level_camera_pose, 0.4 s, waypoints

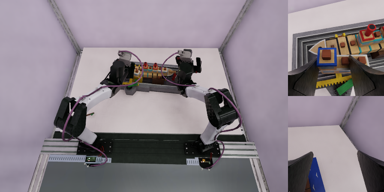R 283 721 632, 48 -3 87, 81 -36 -46, 85. L -106 748 606, 26 30 92, 96 4 -28, 54. Camera 935, -1 88 48, 100 2 0
R571680408548497587581464454085 L474687402526530592596504472054

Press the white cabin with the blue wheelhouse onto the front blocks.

R571680408548497587581464454086 L472684413516519597599501484013
